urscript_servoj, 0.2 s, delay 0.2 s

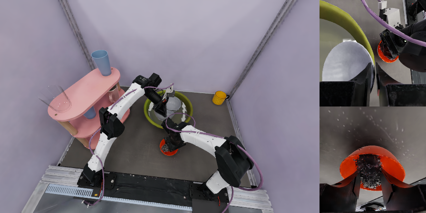R joints 44 94 61 -50 8 104, 215 -80 48, 15 -2 -99, -86 -50 -12, 37. L joints -31 136 146 -84 54 46, 348 -41 205, -28 -78 -56, -93 8 36, 7. Camera -87 -35 827, 62 4 -79, 9 -100 2
servoj([0.7766, 1.6479, 1.0561, -0.8737, 0.1433, 1.8222]) # right
rq_move(148) # right
servoj([-0.5428, 2.3756, 2.5468, -1.4614, 0.9462, 0.7967]) # left
rq_move(235) # left

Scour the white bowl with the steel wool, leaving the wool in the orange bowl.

servoj([0.7764, 1.6523, 1.0261, -0.8377, 0.1449, 1.8261]) # right
rq_move(255) # right
rq_move(255) # left
